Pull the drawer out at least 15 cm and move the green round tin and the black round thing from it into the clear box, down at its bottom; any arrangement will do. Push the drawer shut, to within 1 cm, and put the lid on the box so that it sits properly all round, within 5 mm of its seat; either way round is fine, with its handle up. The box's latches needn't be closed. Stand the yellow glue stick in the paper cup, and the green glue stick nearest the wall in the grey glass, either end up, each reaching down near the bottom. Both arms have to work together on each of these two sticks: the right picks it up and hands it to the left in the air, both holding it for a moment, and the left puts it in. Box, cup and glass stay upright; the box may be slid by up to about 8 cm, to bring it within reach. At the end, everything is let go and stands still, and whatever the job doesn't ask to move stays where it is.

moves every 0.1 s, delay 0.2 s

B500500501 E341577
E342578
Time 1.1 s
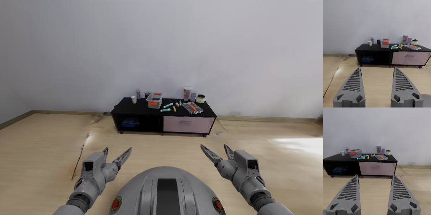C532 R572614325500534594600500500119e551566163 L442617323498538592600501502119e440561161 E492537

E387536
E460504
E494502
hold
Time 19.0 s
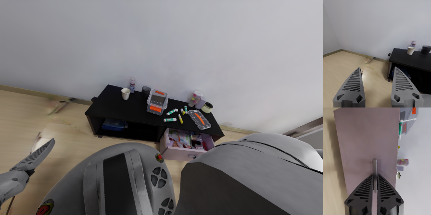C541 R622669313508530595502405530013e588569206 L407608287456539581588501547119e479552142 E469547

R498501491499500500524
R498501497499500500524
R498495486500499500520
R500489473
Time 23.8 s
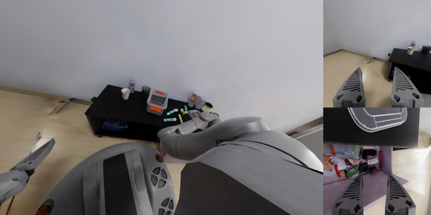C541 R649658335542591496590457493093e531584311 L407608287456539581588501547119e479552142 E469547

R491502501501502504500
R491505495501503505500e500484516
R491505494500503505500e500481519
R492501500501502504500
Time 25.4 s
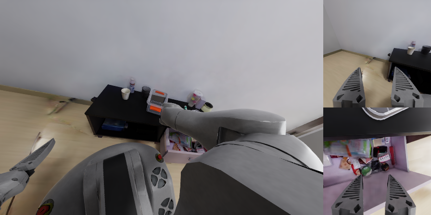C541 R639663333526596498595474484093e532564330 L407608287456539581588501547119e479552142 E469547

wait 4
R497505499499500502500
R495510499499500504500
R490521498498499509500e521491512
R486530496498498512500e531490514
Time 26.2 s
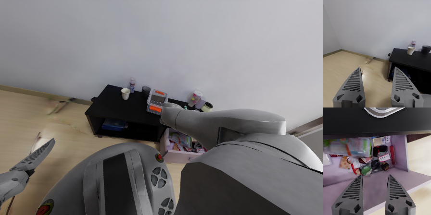C541 R638665332524597497596476484093e534563332 L407608287456539581588501547119e479552142 E469547

R491519504500498509500
R494520502500498507500
R493530499499498507500
R494529497499499506500e526495505
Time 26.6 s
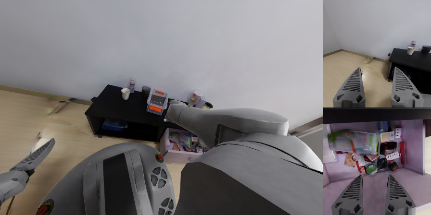C541 R634675331511599495599489487093e543562334 L407608287456539581588501547119e479552142 E469547

R499529498500500504500e525493506
R501530505
R501530502
R502532497
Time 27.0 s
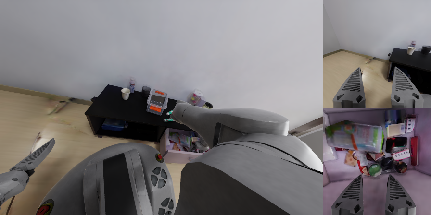C541 R632688330504600494599495489093e552562335 L407608287456539581588501547119e479552141 E469547

R502535496e521508494
R503530496e520506495
R504522500
R503514498
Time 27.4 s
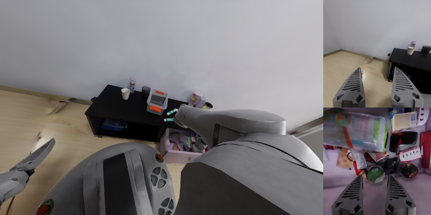C541 R632701330504600494599495489093e557566333 L407608287456539581588501547119e479552141 E469547

R501508498
R501503499500500500479
R501500499500500501479
R501499499500501500460
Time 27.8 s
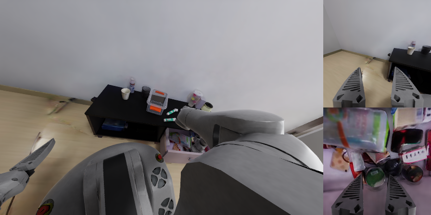C541 R632705329504600494599495490081e560567332 L407608287456539581588501547119e479552141 E469547

R501498499500501500460
R501497499500500500460e503493504
R501496500500500500460e504492504
R500491504501501500460
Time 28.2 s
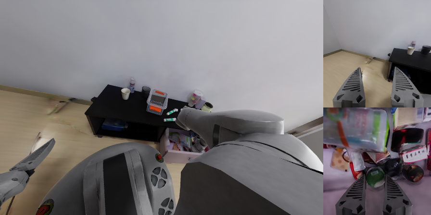C541 R633705328504600493599496490070e560566332 L407608287456539581588501547119e479552141 E469547

R499487503
R498473505
R498461507
R495453508
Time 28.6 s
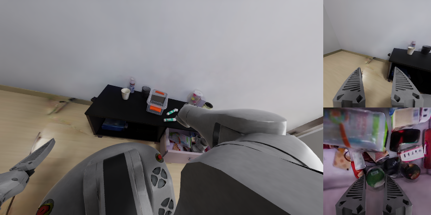C541 R633699329504600494599496489070e559562334 L407608287456539581588501547119e479552141 E469547

R493450507502500500490
R490447506503500500490
R489445504503500500490e483458515
R487445505504500500490e485454514
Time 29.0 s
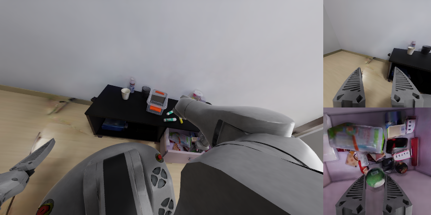C541 R631679330504600495599496489070e551552339 L407608287456539581588501547119e479552141 E469547

R487444509505500501490
R484447511504500501490
R481452513504500500490
R476457518504500500490e478452502
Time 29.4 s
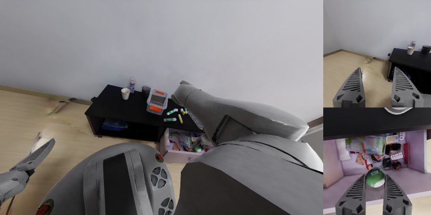C541 R626657331504600499599496488070e544536343 L407608287456539581588501547119e479552141 E469547

R474460521503500501490e479448499
R470462531504500501490
R467466532504500500490
R469474529504500500490e475459488
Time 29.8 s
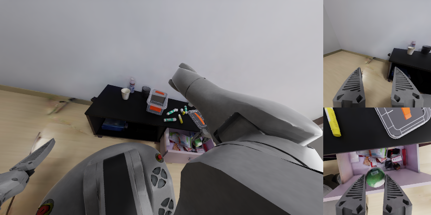C541 R616641339503600503599497488070e535520343 L407608287456539581588501547119e479552141 E469547

R472480527e483460489
R472483527
R482489518502500501490
R483489517e494476491
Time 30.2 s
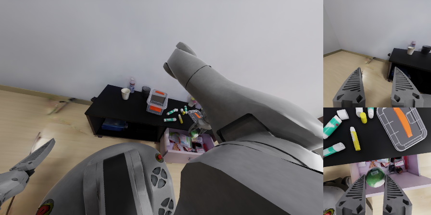C541 R605632349503600506599497488070e526507339 L407608287456539581588501547119e479552142 E469547

R479486520502500500490e492471488
R473482527503500501490
R482488518
R483489517502500500490
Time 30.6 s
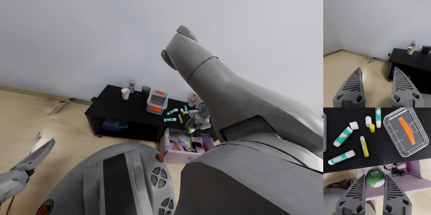C541 R598627356503600508599498488070e522499335 L407608287456539581588501547119e479552142 E469547

R479486520e493477487
R474484526503500500490e495473485
R482487519
R482488517
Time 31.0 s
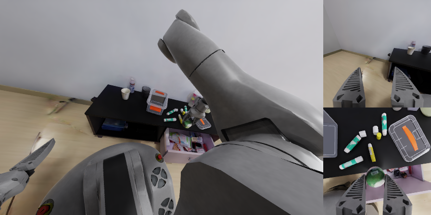C541 R590623364504599510599498488070e519493331 L407608287456539581588501547119e479552142 E469547

R478486521502501501490
R474484526e497482488
R482489518e503482491
R482487519503500501490
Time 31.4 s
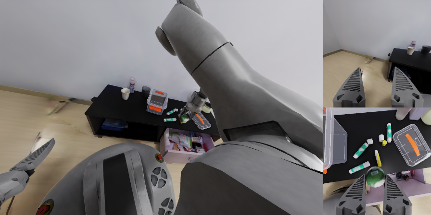C541 R583618371503599511599498488070e517487327 L407608287456539581588501547119e479552142 E469547

R478485521
R473484526503500500490
R481490517e505485492
R481490516e509482493
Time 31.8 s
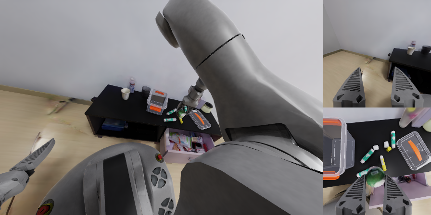C541 R575613379503599514599498488070e517482324 L407608287456539581588501547119e479552142 E469547

R478483524503501502490
R473483527503501502490
R482490516
R481492516e510488497
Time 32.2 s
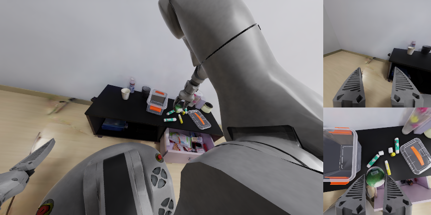C541 R567608386503599516599499488070e518478321 L407608287456539581588501547119e479552142 E469547

R475491521502501500490e513486498
R470486528503501501490
R482491516
R481497515
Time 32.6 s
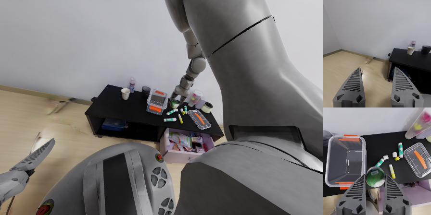C541 R559605394504598518599498488070e520476321 L407608287456539581588501547119e479552142 E469547

R475499520501501501490e511497505
R471499524e513498506
R483495516
R481499515501500501490
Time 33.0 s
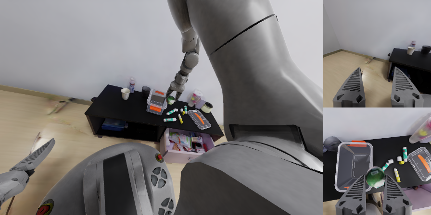C541 R551604401504598518599498488070e522476322 L407608287456539581588501547119e479552142 E469547

R474503518e507505507
R472504520501500501490e510506510
R482502514
R485502512
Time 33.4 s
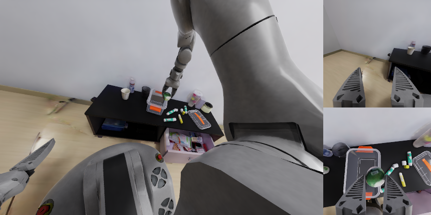C541 R542604409504598520599499488070e524477325 L407608287456539581588501547119e479552142 E469547

R483504510
R485504509e509504507
R490503508e512502506
R490500509
